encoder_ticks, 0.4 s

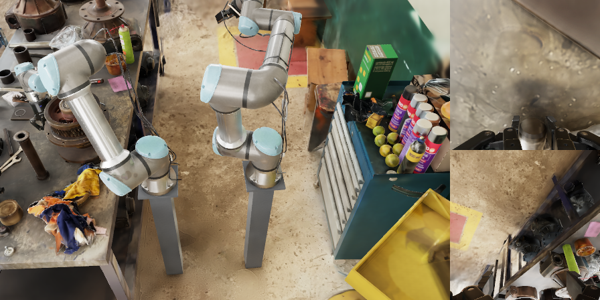R joints 72 -110 109 -123 -60 -35, 518 -108 435, 61 33 -72, -45 89 2, 88. L joints 132 -60 95 -108 -85 -165, 306 704 29, -28 -14 -95, 45 -89 0, 35. Camera -1021 39 1317, 67 -6 -74, -9 -100 1
2871,799,3291,650,1361,1650,88,3550,1371,3127,823,1079,167,35

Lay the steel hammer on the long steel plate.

2871,799,3291,650,1361,1650,88,3547,1360,3092,868,1079,163,0
